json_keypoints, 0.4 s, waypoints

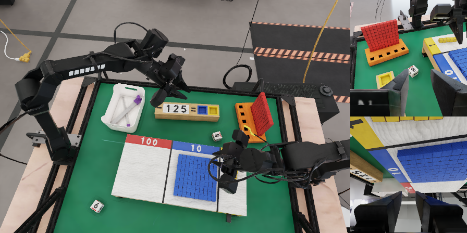R -7 -104 165, 21 70 -68, -96 27 -2, 22. L 181 11 246, -26 -83 -49, -95 30 0, 25. Camera -198 21 824, 45 3 -89, 9 -100 2
{"right": {"points": [-32.2, -187.5, 246.9, 13.5, -109.4, 165.4, -26.7, -98.0, 164.6]}, "left": {"points": [212.7, 110.5, 305.0, 159.6, 17.6, 246.2, 202.6, 4.0, 246.1]}}

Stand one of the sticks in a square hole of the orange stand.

{"right": {"points": [-18.9, -229.0, 188.9, 6.9, -147.4, 102.1, -36.1, -145.8, 101.5]}, "left": {"points": [212.7, 110.5, 305.0, 159.1, 17.8, 246.2, 203.1, 3.9, 246.1]}}
